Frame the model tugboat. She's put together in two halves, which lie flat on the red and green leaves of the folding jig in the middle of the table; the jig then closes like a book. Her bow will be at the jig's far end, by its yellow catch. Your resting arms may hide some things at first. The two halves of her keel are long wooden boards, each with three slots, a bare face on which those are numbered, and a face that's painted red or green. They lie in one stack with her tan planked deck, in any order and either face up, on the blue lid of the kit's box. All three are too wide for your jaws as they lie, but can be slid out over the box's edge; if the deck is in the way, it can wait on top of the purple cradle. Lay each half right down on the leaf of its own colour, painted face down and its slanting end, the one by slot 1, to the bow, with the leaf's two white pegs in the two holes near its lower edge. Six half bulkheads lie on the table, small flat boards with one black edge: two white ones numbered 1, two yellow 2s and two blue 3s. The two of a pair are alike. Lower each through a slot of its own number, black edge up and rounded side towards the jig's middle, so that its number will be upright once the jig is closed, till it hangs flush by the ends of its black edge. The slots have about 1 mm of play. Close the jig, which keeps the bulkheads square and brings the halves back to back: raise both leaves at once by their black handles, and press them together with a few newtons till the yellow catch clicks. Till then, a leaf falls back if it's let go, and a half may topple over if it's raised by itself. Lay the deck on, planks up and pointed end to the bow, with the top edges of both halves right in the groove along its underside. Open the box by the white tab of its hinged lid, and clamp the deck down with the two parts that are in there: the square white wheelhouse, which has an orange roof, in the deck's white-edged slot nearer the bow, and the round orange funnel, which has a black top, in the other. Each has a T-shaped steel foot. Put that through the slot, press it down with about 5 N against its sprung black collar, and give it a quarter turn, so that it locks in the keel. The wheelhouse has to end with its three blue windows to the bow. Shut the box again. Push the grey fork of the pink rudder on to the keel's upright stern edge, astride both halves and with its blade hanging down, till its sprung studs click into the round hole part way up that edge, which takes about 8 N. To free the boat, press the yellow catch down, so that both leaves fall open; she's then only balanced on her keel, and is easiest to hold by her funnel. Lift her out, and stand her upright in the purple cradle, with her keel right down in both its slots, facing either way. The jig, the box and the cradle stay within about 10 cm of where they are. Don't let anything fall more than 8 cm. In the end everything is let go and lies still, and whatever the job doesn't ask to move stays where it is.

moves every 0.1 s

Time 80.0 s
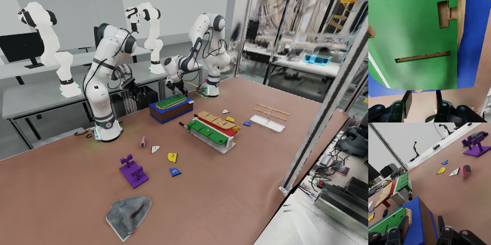C535 R420653548564534431425550456046e402540525 L503663590537589528444497583037e552526627

L502497500
L502497499
L502497499
L501497500
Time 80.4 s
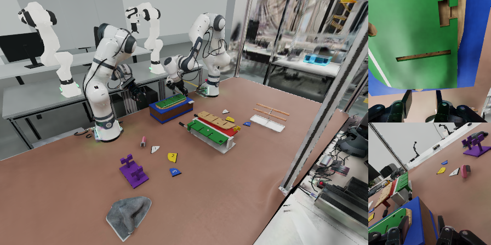C535 R420653548564534431425550456046e402540525 L503662590537589527444498583037e552526628

L501498500
hold
hold
hold
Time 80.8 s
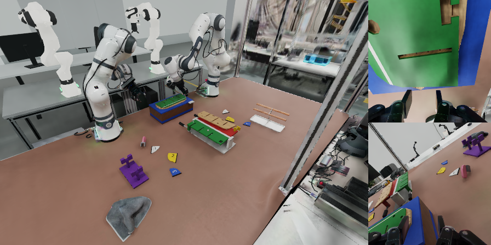C535 R420653548564534431425550456046e402540525 L504662589536589527444498583037e553526628

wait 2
L495502497499500501500
L492502494498500503500
L488503491497500504500
L487503490496500504500
L486503489496500505500
